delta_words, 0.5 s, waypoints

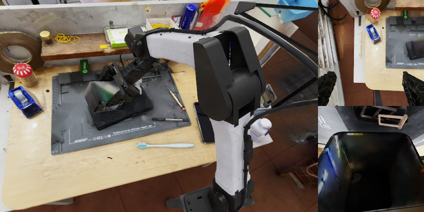R -108 474 301, -74 53 -41, 51 5 -86, 75. L -334 238 135, -15 87 47, 96 2 27, 94. Camera 565, 11 86 50, 99 -13 0

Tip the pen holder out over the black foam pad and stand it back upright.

R right 11 up 20 near 9 tipnear 12 cw 5 tipleft 9 close 24 L right 0
